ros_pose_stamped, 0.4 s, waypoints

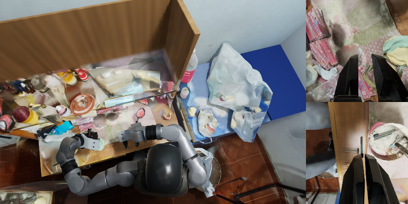R 160 129 100, -4 6 -100, 94 34 -2, 2. L 143 336 120, 38 -36 -85, -90 9 -43, 15. Camera 45 49 1081, 30 1 -95, 9 -100 1
right_pose: {position: {x: 0.1605, y: 0.1291, z: 0.1004}, orientation: {x: -0.575, y: -0.818, z: -0.012, w: 0.031}}
right_gripper: {position: 0.0023}
left_pose: {position: {x: 0.1433, y: 0.3359, z: 0.1201}, orientation: {x: -0.619, y: 0.737, z: -0.268, w: 0.032}}
left_gripper: {position: 0.0153}

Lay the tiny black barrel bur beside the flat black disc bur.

right_pose: {position: {x: 0.1617, y: 0.1275, z: 0.0952}, orientation: {x: -0.105, y: -0.994, z: -0.021, w: 0.020}}
right_gripper: {position: 0.0000}
left_pose: {position: {x: 0.1429, y: 0.3359, z: 0.1200}, orientation: {x: -0.619, y: 0.737, z: -0.270, w: 0.034}}
left_gripper: {position: 0.0158}
